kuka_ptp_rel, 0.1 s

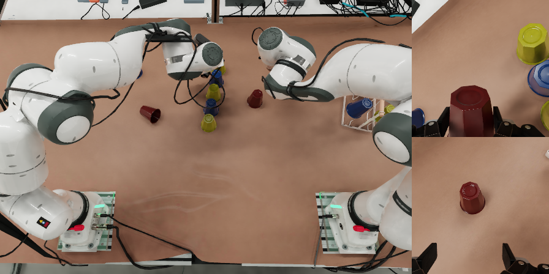R joints 56 21 -24 -117 -26 138 101, 561 -262 144, 30 -32 -90, -75 -66 -2, 87. L joints -31 35 -15 -95 51 127 -48, 587 108 134, 47 25 -85, -38 -81 -45, 61. Camera -52 24 1048, 33 2 -94, 0 -100 -2

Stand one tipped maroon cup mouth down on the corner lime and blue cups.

R: PTP_REL {A1 -2.54, A2 1.81, A3 0.28, A4 1.67, A5 1.84, A6 0.36, A7 -2.36}
R: GRIP(87.8)
L: PTP_REL {A1 -2.36, A2 0.29, A3 1.95, A4 -0.01, A5 4.79, A6 1.29, A7 -8.58}
L: GRIP(20.7)
